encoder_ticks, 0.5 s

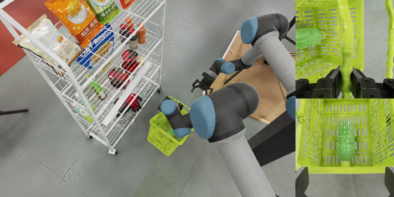R joints -223 -3 82 -124 -45 -144, 540 -324 354, 12 86 -50, 99 -14 0, 85. L joints -211 -20 92 -171 -113 -23, 581 -58 474, -8 -41 -91, -16 -89 42, 8. Camera 437 509 1620, 27 -43 -86, -85 -53 0
-485,2009,2984,634,1541,408,85,-357,1817,3095,101,759,1790,8

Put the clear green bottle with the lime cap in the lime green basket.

-485,2009,2984,635,1541,408,85,-349,1956,2998,63,757,1799,0
